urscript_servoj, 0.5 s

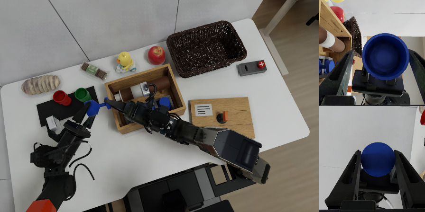R joints 49 122 -67 -57 3 89, 365 101 217, 62 78 7, 10 0 -99, 40. L joints -11 97 -33 -60 -34 -90, 364 159 213, 70 -72 -1, 1 0 100, 67. Camera 132 9 855, 26 -9 -96, -31 -95 0
servoj([0.8534, 2.1328, -1.1750, -0.9975, 0.0547, 1.5552]) # right
rq_move(145) # right
servoj([-0.1908, 1.6897, -0.5742, -1.0455, -0.5957, -1.5690]) # left
rq_move(68) # left

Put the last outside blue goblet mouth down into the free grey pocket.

servoj([0.7826, 2.0305, -1.0784, -0.8994, 0.1361, 1.4593]) # right
rq_move(255) # right
rq_move(66) # left
